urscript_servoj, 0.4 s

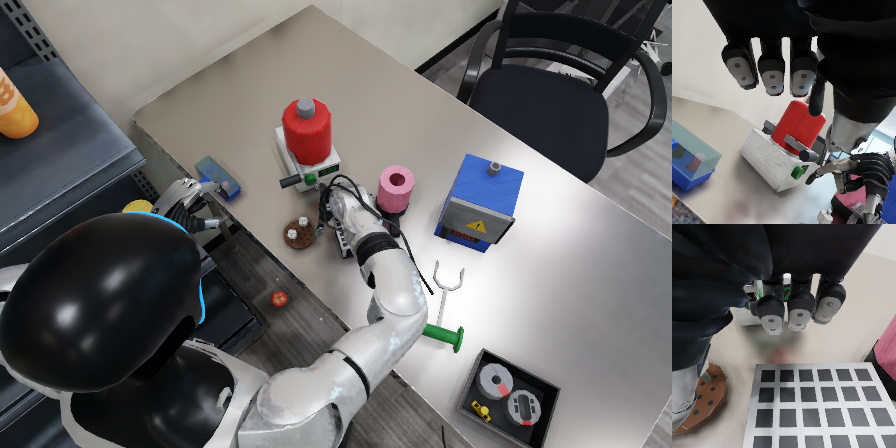R joints -77 -38 66 30 -10 3 27, 375 -56 47, -35 31 -89, -91 -32 25, 83, tips -5 -50 138, -7 -164 130, 15 -88 86, 26 -92 78, 38 -100 70. L joints -8 79 -24 -40 -6 18 39, 287 101 139, 32 -79 -52, 92 12 38, 31, tips 4 82 131, 5 130 131, 11 95 81, 26 99 78, 41 102 69. Camera 1 -184 781, 43 13 -89, 28 -96 0
servoj([-1.3489, -0.6584, 1.1486, 0.5184, -0.1731, 0.0460, 0.4705]) # right
rq_move(16) # right
set_thumb([-0.005, -0.050, 0.138]) # right
set_index([-0.007, -0.164, 0.130]) # right
set_middle([0.015, -0.088, 0.086]) # right
set_ring([0.026, -0.092, 0.078]) # right
set_little([0.038, -0.100, 0.070]) # right
servoj([-0.1401, 1.3861, -0.4146, -0.7029, -0.0971, 0.3098, 0.6743]) # left
rq_move(168) # left
set_thumb([0.004, 0.082, 0.131]) # left
set_index([0.005, 0.130, 0.131]) # left
set_middle([0.011, 0.095, 0.081]) # left
set_ring([0.026, 0.099, 0.078]) # left
set_little([0.041, 0.102, 0.069]) # left

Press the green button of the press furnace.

servoj([-1.3814, -0.6000, 1.1494, 0.6105, -0.1721, 0.0207, 0.4764]) # right
rq_move(10) # right
set_thumb([-0.004, -0.050, 0.139]) # right
set_index([-0.007, -0.163, 0.130]) # right
rq_move(162) # left
set_thumb([0.005, 0.082, 0.131]) # left
set_index([0.005, 0.129, 0.131]) # left
